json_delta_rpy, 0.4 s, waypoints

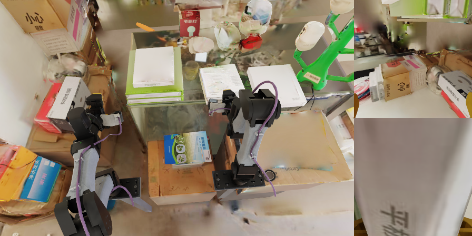R 395 -270 46, 96 5 -27, 27 2 96, 37. L 306 282 168, 91 -11 -39, -39 3 -92, 92. Camera -168 -7 896, 47 -2 -88, -8 -100 -2

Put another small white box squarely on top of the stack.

{"right": {"position": {"x": -9.9, "y": -2.3, "z": 24.7}, "rotation": {"roll": 0.7, "pitch": -1.4, "yaw": -0.4}, "grip": 0.00}, "left": {"position": {"x": -18.3, "y": 37.7, "z": 3.9}, "rotation": {"roll": 0.3, "pitch": -1.8, "yaw": -2.7}, "grip": 1.00}}
